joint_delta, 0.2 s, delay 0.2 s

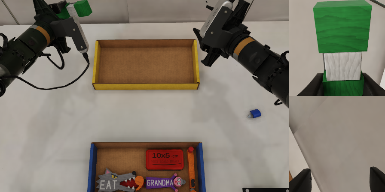R joints 13 90 -53 -51 -21 -7, 444 -145 272, 81 47 -34, 55 -44 71, 55. L joints -7 104 -64 45 -13 28, 510 216 228, 88 -24 -40, -46 -27 -85, 35. Camera -9 -11 857, 40 2 -92, 0 -100 -2

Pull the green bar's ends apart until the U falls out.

R507521469364268418506 L486457511695279440465
